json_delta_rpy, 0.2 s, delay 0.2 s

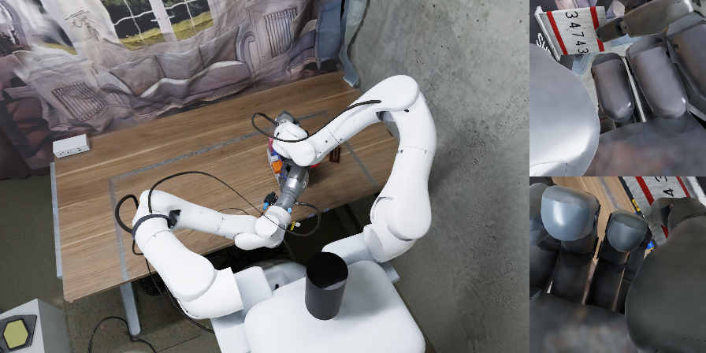R 522 -198 270, 1 -63 -78, -100 6 -7, 1, tips -41 -160 225, -41 -168 225, -8 -128 156, 13 -124 144, 20 -139 139. L 423 -144 265, 95 8 -29, 22 -85 48, 92, tips -70 123 226, -70 230 222, -16 144 139, 0 148 130, 17 150 126. Camera -195 170 1238, 52 -19 -83, -34 -94 0

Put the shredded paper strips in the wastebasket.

{"right": {"position": {"x": 0.3, "y": -0.1, "z": -3.8}, "grip": 0.00}, "left": {"grip": 1.00}}
